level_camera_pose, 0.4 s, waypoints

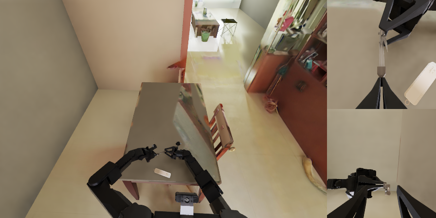R 9 1115 612, -98 -2 21, -1 100 2, 45. L -76 1112 579, 64 70 32, 44 0 -90, 3. Camera 1222, -1 71 70, 100 1 0
R502779403402498521499600502045 L481778395564570532544500410003

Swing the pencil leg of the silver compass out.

R503781402402499521499600501046 L481778395564570532544500410000
